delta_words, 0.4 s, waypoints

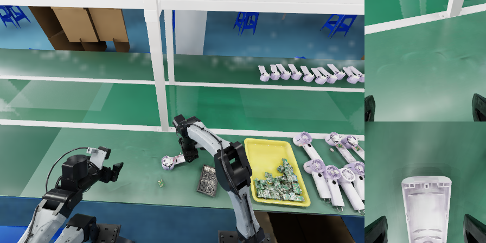R 35 785 414, 1 100 -1, 29 -1 -96, 70. L -298 675 320, 25 58 77, 95 0 -30, 92. Camera 832, 1 78 63, 100 -1 0

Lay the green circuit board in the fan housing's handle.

R left 3 up 53 near 6 ccw 10 close 20 L right 0 tipaway 0 open 1
